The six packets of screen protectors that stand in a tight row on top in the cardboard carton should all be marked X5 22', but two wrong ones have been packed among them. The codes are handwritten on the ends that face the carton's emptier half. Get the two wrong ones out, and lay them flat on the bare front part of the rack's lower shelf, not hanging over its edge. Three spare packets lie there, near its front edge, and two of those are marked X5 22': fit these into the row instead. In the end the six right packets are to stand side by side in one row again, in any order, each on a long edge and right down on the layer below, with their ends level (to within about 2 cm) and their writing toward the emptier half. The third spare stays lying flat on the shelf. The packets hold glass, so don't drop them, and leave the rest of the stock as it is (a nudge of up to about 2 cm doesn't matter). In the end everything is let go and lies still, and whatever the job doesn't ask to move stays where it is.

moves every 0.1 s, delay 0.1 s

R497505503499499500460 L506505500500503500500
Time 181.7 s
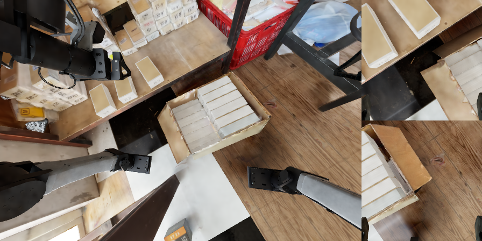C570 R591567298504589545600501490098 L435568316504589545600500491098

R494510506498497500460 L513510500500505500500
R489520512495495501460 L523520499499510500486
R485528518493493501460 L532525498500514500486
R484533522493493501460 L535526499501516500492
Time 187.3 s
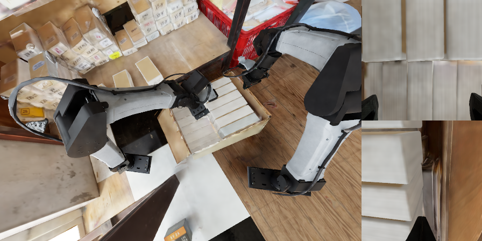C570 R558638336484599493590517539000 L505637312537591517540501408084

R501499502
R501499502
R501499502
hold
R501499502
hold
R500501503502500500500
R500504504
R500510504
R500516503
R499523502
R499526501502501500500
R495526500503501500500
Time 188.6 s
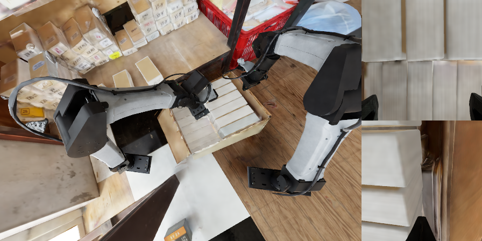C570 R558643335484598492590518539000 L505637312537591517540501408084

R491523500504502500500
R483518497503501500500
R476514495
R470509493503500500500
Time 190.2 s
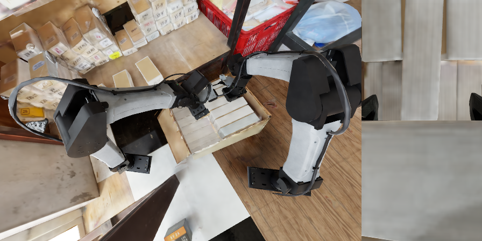C570 R540654326486599490591517539000 L505637312537591517540501408084

R487486499504501502500
R489487499504500502500
R491487500504500502500
R492487501504500502500
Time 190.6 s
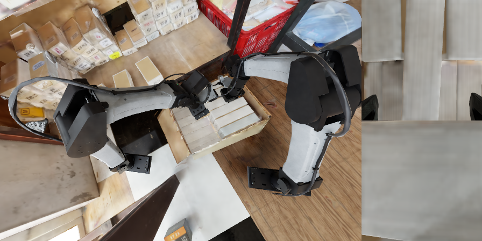C570 R538654325486599490591517539000 L505637312537591517540501408084

R493487501504500502500
R493487502504500502500
R493487502504500502500
R494487502504500502500
R494487502504500502500
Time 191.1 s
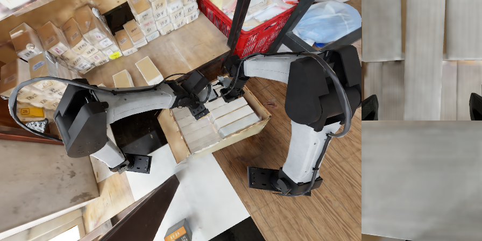C570 R537653324486599491591516539000 L505637312537591517540501408084

R495490503504500502500
R497494504503501502500
R498499503
R499501503
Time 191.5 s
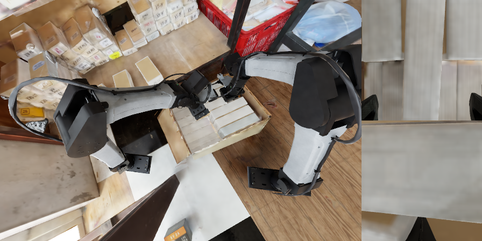C570 R536650325485599493591516539000 L505637312537591517540501408084

R500501502
hold
hold
hold
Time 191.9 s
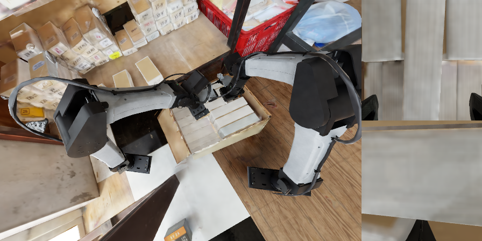C570 R536650325484599494591517539000 L505637312537591517540501408084

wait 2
R504495501 L502502502
R507489503 L503504503501500499500
R513476505 L504511504
R519463507 L505518504
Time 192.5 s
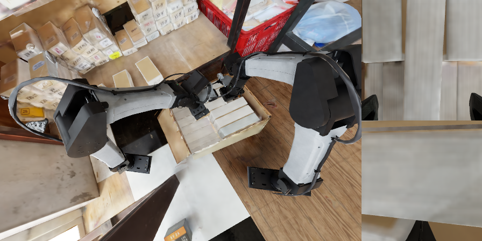C570 R536650325484598494591518538000 L505637313538591518540501408084

R521457509 L503522502
R526454508503499501500 L502525501
R528456502504499502500 L502524501
R532457498504499503500 L504524502
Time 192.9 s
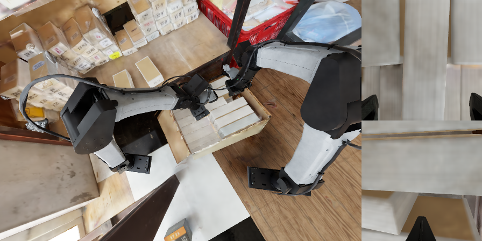C570 R542638329481598499591518537000 L506643313538591517540501408084

R524470495502498502500 L503519502
R525475491502498502500 L502517501
R526477488502498503500 L501517500
R531472488504499504500 L501520499499501501500
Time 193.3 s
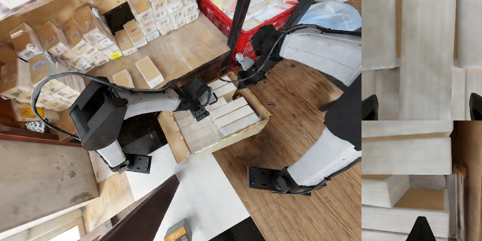C570 R549628329477597506591519537000 L506647314538591518540501408084

R528473493505499504500 L500519499
R527471494506499504500 L500514499
R523475493505498504500 L501509499
R522478492504498504500 L500508499
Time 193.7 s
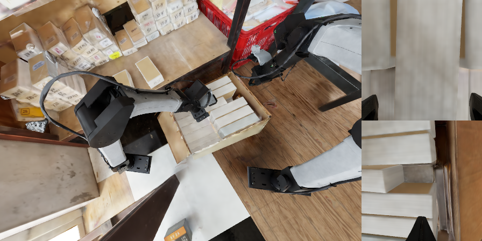C570 R558618329472595515591521536000 L506650314538591517540501408084

R521479493504498504500 L499509498
R516484493503498503500 L499509498
R513487492501497502500 L499508498
R510490492501497502500 L499508498
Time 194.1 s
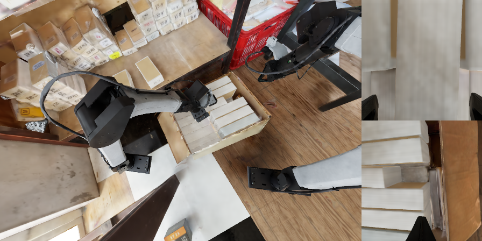C570 R564612328469593521590522537000 L506650314538591518540501408084

R510491493 L499508498
R509490495501498501500 L499508498
R509491495501499501500 L499507498
R509490496 L500504499
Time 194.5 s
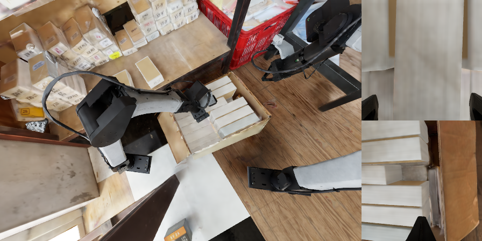C570 R566610328467592522590524537000 L506652313537591517540501408084

R509490496502499501500
R507491496
R505492497
R504495497 L501499500500500500460
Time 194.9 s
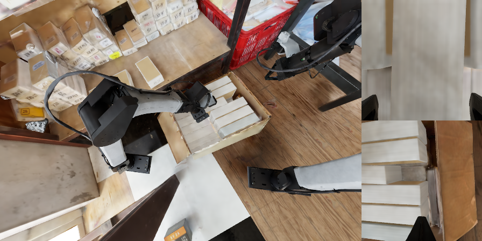C570 R568608327466591524590524537000 L506652313537591517540501408084

R503497497 L501499500500500500460
R504497497 L501499500500500500460
R504497497 L501499500500500500469
R504497497 L501499500500500500473
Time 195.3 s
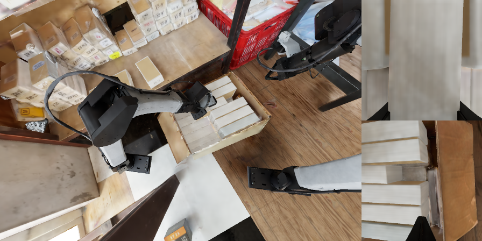C570 R568608327466591523589524538000 L506652313537591517540501408041

R503497498 L501499500500500500474
R502497499 L501499500500500500475
R501497501 L501499500500500500475
R501496502
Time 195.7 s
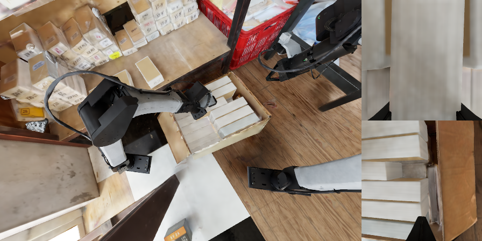C570 R568608326466591522589524538000 L506652313537591517540501408041

R501497502
R500497502
R500498502
R500498502
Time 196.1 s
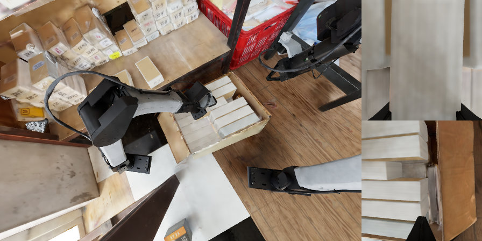C570 R568607326466591522589524539000 L506652313537591517540501408041

hold
hold
hold
hold
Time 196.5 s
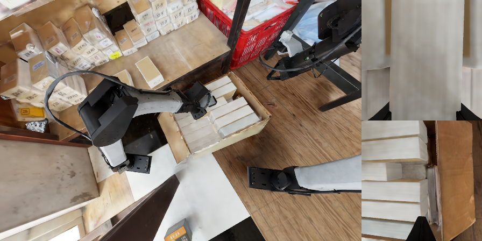C570 R568607326466591523589524539000 L506652313537591517540501408041

L500494500
L500488500
L500473500501500498490
L500458500502500497490
L500441500502500495490
L502425502504500493490
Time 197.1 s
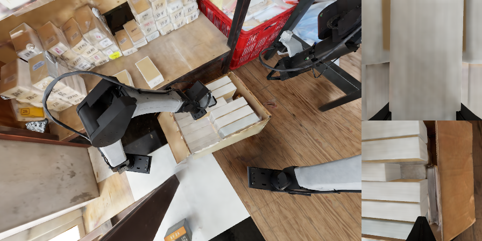C570 R568607326466591523589524539000 L503651311533593514540499408041

L508430507506500491490
L513418511507500490490
L515431513507500489490
L514420512506500490490
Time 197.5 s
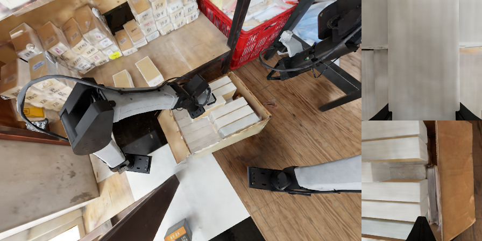C570 R568607326466591523589524539000 L502639310531594512540499408040

L511409512507500492490
L509420511506500492490
L508412512508500492490
L500422523512500496490
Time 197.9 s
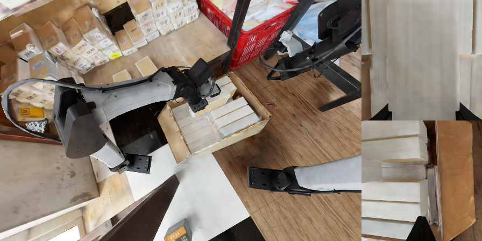C570 R568607326466591523589524539000 L505624312532594513540499408040

L493429536516499500490
L489443549521499501490
L485459556523498503490
L480472562524497505490
